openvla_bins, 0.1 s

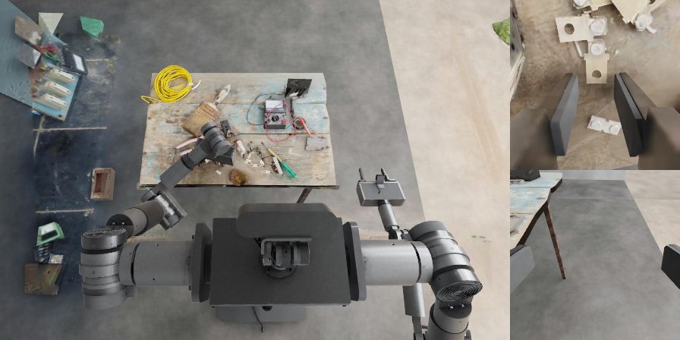R 467 5 1199, 0 -74 67, 100 -1 -1, 80. L -151 -29 1275, 0 35 93, 95 28 -11, 21. Camera 1203, 1 -35 -94

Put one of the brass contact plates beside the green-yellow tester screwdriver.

128 128 128 128 128 128 255 128 128 129 128 128 128 69
